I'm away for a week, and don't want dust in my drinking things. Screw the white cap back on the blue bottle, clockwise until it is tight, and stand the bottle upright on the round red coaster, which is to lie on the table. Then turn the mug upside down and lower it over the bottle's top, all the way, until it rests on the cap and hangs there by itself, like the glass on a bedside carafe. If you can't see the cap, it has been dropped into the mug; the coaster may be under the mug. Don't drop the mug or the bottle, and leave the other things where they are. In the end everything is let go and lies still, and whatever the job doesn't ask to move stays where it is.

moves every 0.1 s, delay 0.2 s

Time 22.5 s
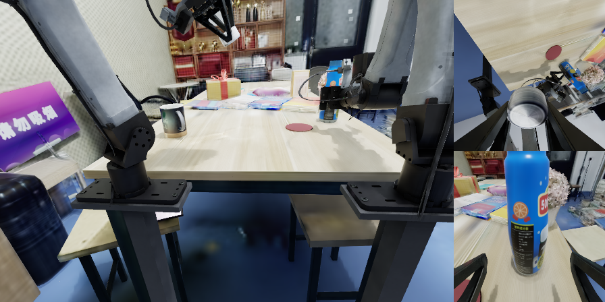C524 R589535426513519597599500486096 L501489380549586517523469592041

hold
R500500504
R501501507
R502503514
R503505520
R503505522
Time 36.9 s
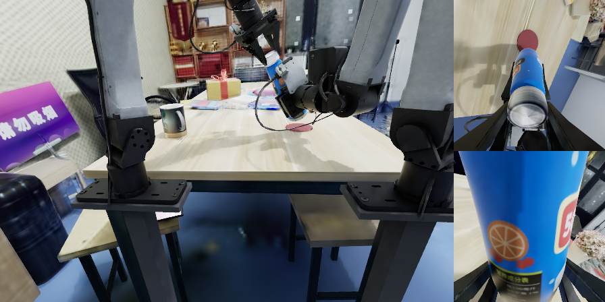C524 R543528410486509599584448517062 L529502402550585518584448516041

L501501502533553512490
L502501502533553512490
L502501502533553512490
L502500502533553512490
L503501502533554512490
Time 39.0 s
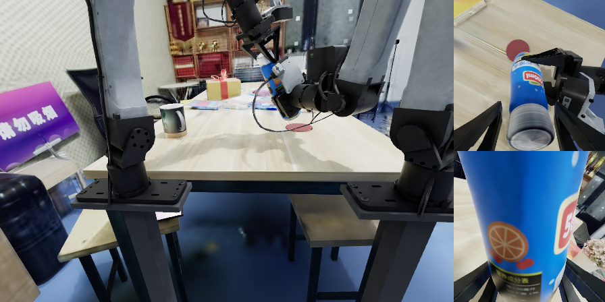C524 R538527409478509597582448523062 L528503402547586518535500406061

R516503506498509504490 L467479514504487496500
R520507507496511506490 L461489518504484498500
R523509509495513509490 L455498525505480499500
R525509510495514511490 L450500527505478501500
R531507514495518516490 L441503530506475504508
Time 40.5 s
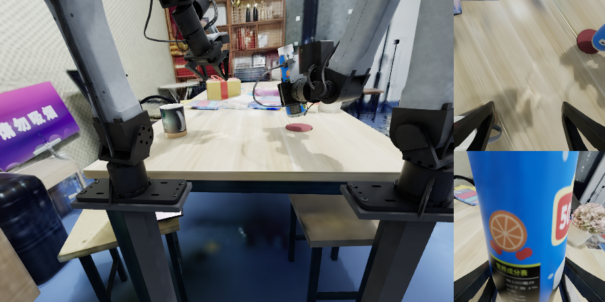C524 R550526421505514599598479498063 L489514419530583546582501443078

R522511509498514513490 L462505501503483498500
R521514507499513511490 L461506499503482498505
R519518506499512509490 L460507498504481498505
R516519505499511508490 L463506496503483498500
R514518504499509506490 L463506495503482498500
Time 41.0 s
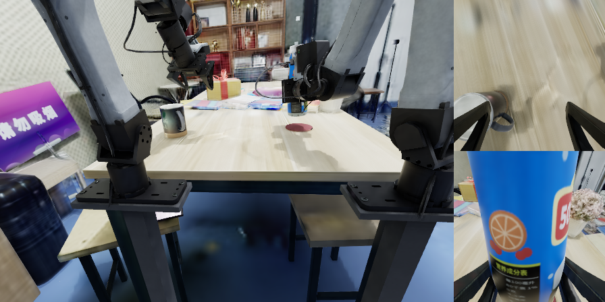C524 R555527425515516598599494486063 L474520420521582553593501463089

R513515502499507504490 L464506496504483498500
R512515501499506503490 L466506494503484499500
R511513500499506502490 L475501495503488499500
R510512500498505501490 L479499496503490499507
R510511499498505500490 L481498497504491499507
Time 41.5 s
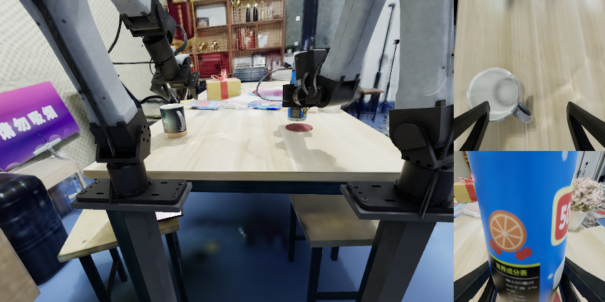C524 R557532426518517597598500482062 L462527418510581558598500483090

R510509499499505501490 L481499496503491499500
R510510499498505500490 L483498496503492499500
R510510499498505500490 L485496497503493499500
R510510499498505500490 L487495497503494500500
R510510499498505500490 L488495498503494500500
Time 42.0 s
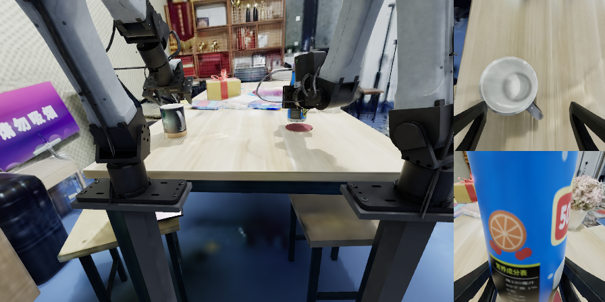C524 R557532426518516597598500482062 L456529417505580559600499492096

R510509499498505500490 L488496497503494500500
R509507499499504500490 L487496497503494500500
R506504499499503501490 L489495498503495500500
R503503499 L492493499503496500500
R501502499 L494492500503497500500
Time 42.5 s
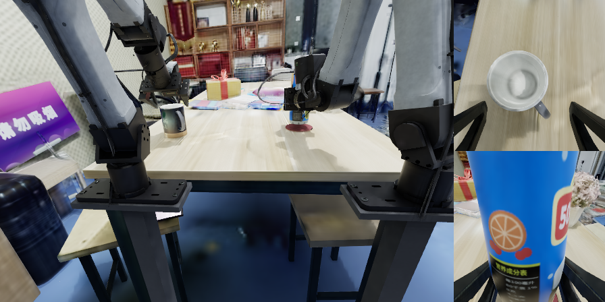C524 R559534426521517596598500478062 L453531416502580560600500497096

R500502499 L494492500503498500500
L494492500503498500500
L495492499503498500500
L496493500
L498497500
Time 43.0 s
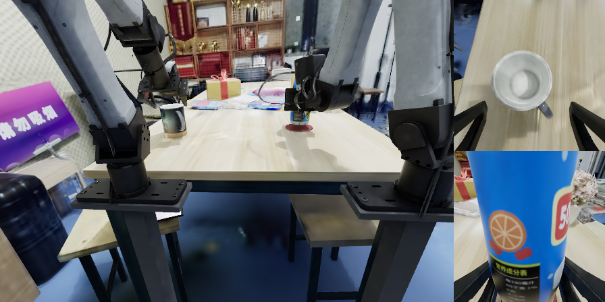C524 R559535426523518596597500477062 L452530416501579561600500499096

hold
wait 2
R500502501
R500505502
R500505502
R500508503
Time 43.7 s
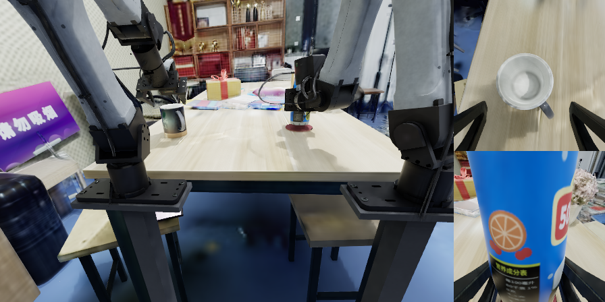C524 R559535426523518596597500477062 L451529416500578562600500500096

R500508504
R500507504
R500507503
R499507503
R499507503
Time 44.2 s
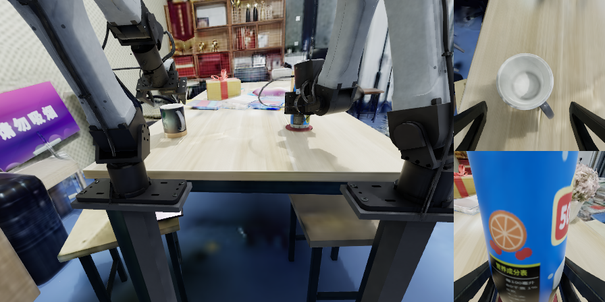C524 R559538426523519596597500477062 L451529416500578562600500500096

R499509502
R499512502
R499512502
R499515501
R500500500500500500490
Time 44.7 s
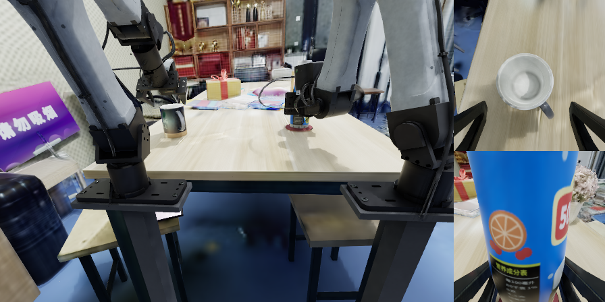C524 R560538427523516596597502476062 L451529416500578562600500500096

hold
hold
hold
R500501500499500500537
R500502499499500500537
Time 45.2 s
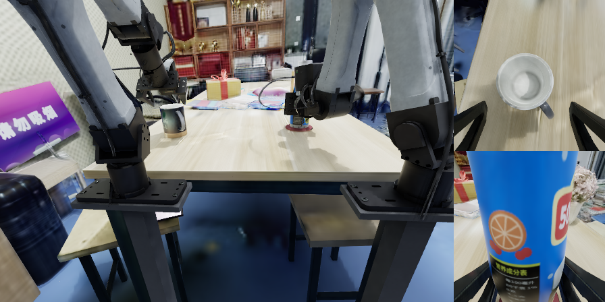C524 R560538427524515596597502476062 L451529416500578562600500500096

R497500492499499500529 L499502502
R494497485 L499504504
R492496472498499499500 L499511508
R490499465496498498500 L500516510
R493500467496499498500 L500520508496501500500
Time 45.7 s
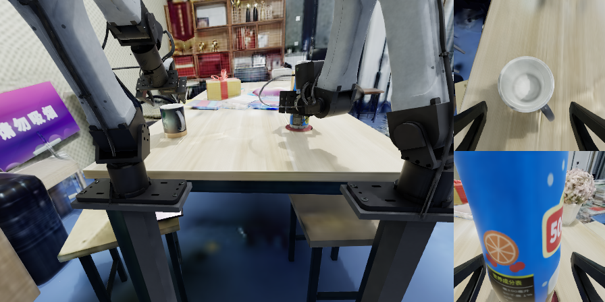C524 R559536425524515596597503476098 L451529417500577564600500500096

R496501473497500499500 L500521508496501500500
R498503476497500499500 L500519510
R498505479497500499500 L501520509497501500500
R499506483 L501517505497501500500
R499507488 L501515504497501500500
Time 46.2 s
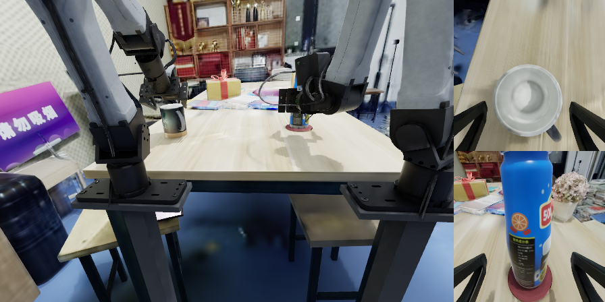C524 R556533415522517596597501477098 L450534422500577564600500501096

R500509491497500498500 L501513504497501500500
R500508492497499498500 L501514504497501500500
R500508492497499498500 L501513504
R499508493498499498500 L501512503
R499508493498499498500 L501512503
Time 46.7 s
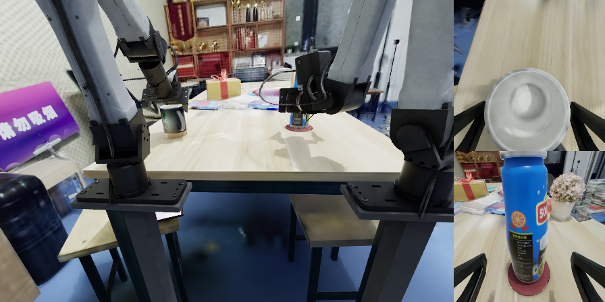C524 R556533414523517596597501476098 L450537424500577563600500501096

R499507495 L501512503
R500505497 L501511502
R500504499 L501508500
R500504499 L501507499
R499504500 L501506499
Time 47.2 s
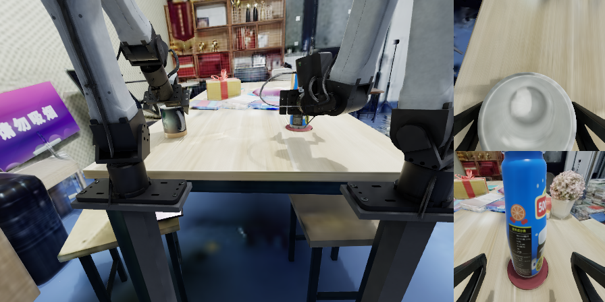C524 R556534412522518596597500477098 L450539425500578563600500501096

R500503500 L501506499
L501506499
L501506500
L501504500
hold
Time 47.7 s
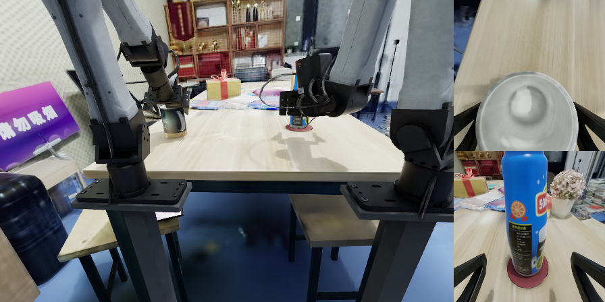C524 R556535412522518596597500477098 L450540425500578562600500501096

hold
hold
L500500500500501500460
L500500500500501500460
L500500500500501500460
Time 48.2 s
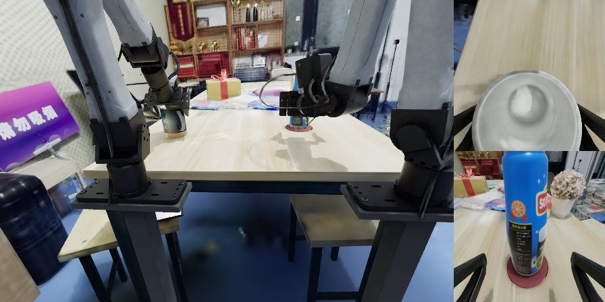C524 R556535412522518596597499477098 L450541425500579562600500501087

L500500500500501500460
L500500500500500500460
hold
hold
hold
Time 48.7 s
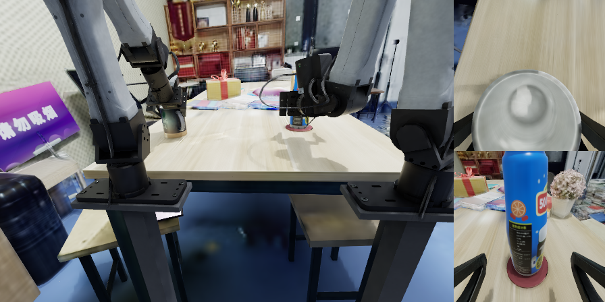C524 R556535412522518596597499477098 L450541425500579562600500500078

hold
R500498501499499503500 L500494501
R500495503499499505500 L500489502501500500490
R498486506500498511500 L503477503
R497474509502498518500 L505466504503500499490
R496463510503498525500 L513457510507500495490
R495457510504498530500 L520448518512499491490
R495455505504498533500 L532445525516497485490
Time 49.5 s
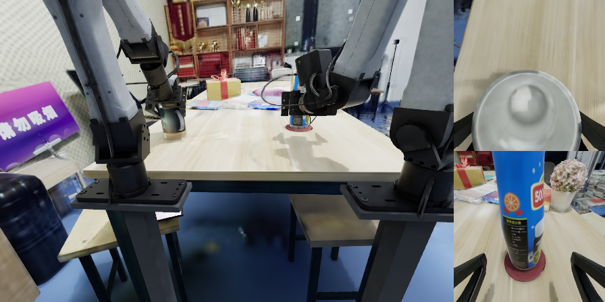C524 R558536411521527594597501478098 L450540423500582557600500501078

R496456502503498533500 L544447527518497480490
R495464501504498527500 L539456522515498482490
R495464499504499526500 L540459520514498480490
R497467494500499526500 L543459520513497478490
R498467494501500523500 L540460519513498479490
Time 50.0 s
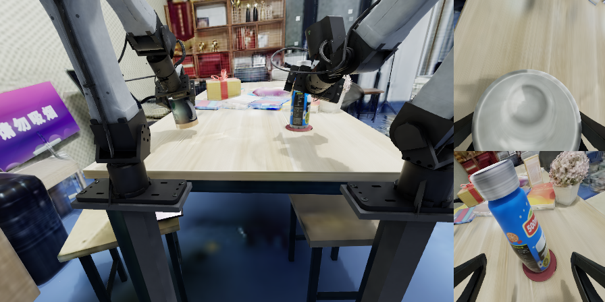C524 R558525411512535593593529477098 L460533427509577563599486503078

R495458498503500525500 L543462515511498477490
R494458498501499526500 L545462516511498475490
R494463499502499522500 L539466512509499479490
R489455505502498524500 L540467510507499478490
R485453509499496525500 L541466510508498476490
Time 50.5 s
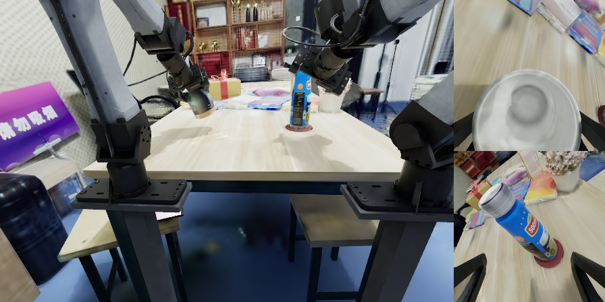C524 R559517407504543590583549473098 L473526433523565572593464503078

R487458509501497521500 L535467510508499479490
R484457511501496522500 L533467506507499478490
R484462510497494522500 L532467505506498478490
R485462511497495520500 L531467505506499479490
R483453510498494522500 L534467502505500477490
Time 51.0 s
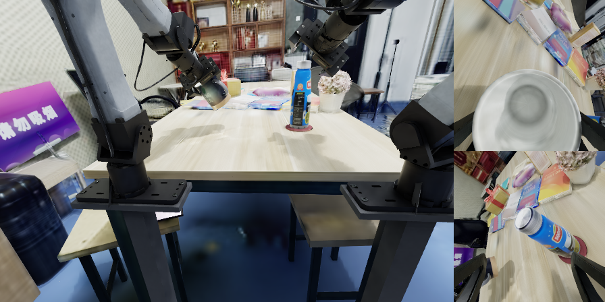C524 R555504410492545589570566473098 L484519436534553577583444502078

R481450508496493524500 L537464502506500474490
R482443507495493527500 L541459499506501471490
R481440505494492529500 L541460495504502470490
R482447501494492527500 L540462493503503469490
R483453498495493524500 L539462492502504469490
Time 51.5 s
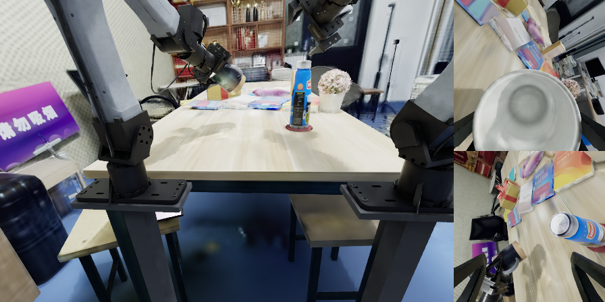C524 R551488415476548584553579470098 L496509438545536582565424498078

R487465496496494519500 L539463490501505469490
R490473496497495514500 L538464489501505469490
R494483496498497510500 L537464488501505469490
R496487497499498506500 L534466487500505469490
R498489497500499505500 L531467486499506469490
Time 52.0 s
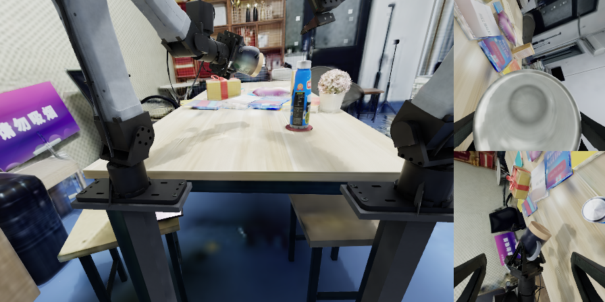C524 R547475415460546580536587467098 L510498437557513581534407491078

R499489497500499503500 L528468485499506469490
R499490497501499503500 L519474488498504477490
R500489498 L516476487498505479490
R500491498 L514474487499504480490
R500492498 L515472486500505480490
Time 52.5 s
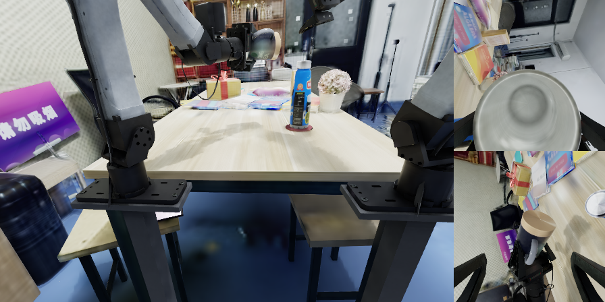C524 R546475415458546578534588467098 L521491433564495577504401490078

R499496498 L512477488500504484490
R500498499 L510479489500504486490
R500498499 L508479490500503487490
L509478489500504487490
L509477488501504487490
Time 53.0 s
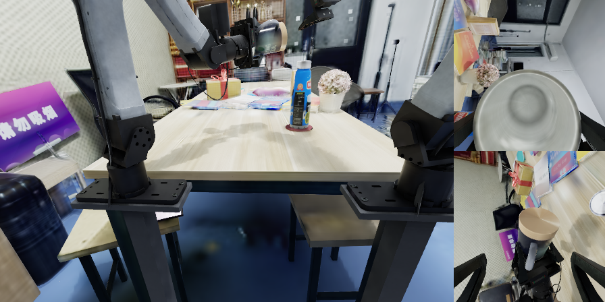C524 R546473415457544578532589467098 L525488430565486574488401492078

L508478489501503487490
L507479489501503488490
L507480489501503488490
L505481490501503490490
L504482491501502492490
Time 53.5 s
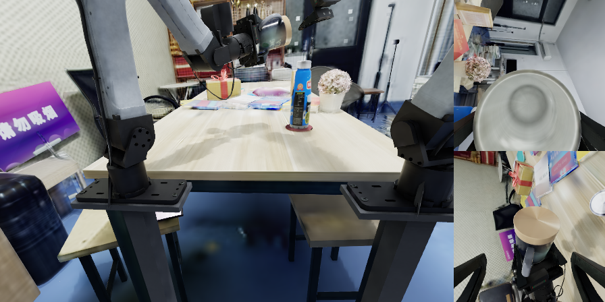C524 R546473415457544578532589467098 L527486428566480573478403493078

L503483493502502493490
L503483493502502494490
L503483493502502494490
L502483493503502494490
L502483494503501495490
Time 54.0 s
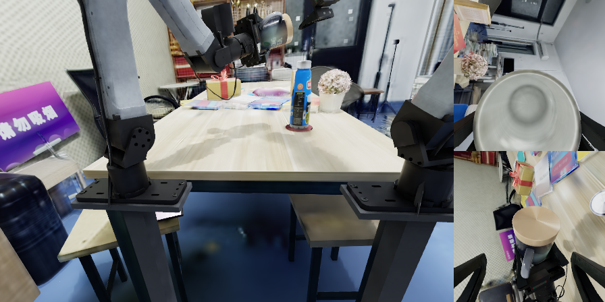C524 R546472415457544579532589468098 L528485428566479572475403495078

L501487496502501496490
L500490498
L499490499
L499491499
L499491499
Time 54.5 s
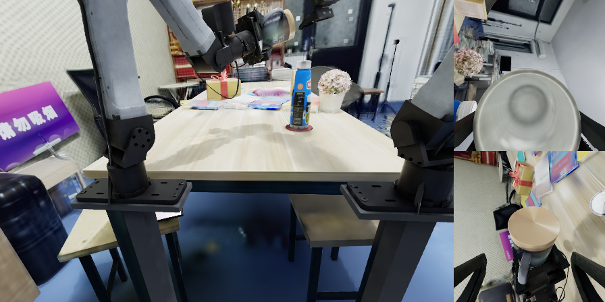C524 R546472415457544579532589468098 L529484426566476571471404494078

L499491499
L499492499
L499492499
L499492499
L499493499
L500494500
